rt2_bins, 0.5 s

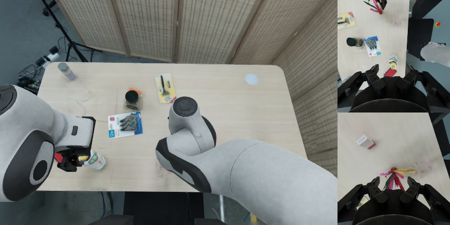R 437 -48 88, 0 0 -100, -88 48 1, 85. L 330 257 310, -1 0 -100, -100 -3 1, 85. Camera 224 -4 882, 38 0 -92, 4 -100 1

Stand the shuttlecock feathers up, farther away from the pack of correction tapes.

0 128 128 128 129 128 129 163 128 128 128 128 128 128 0
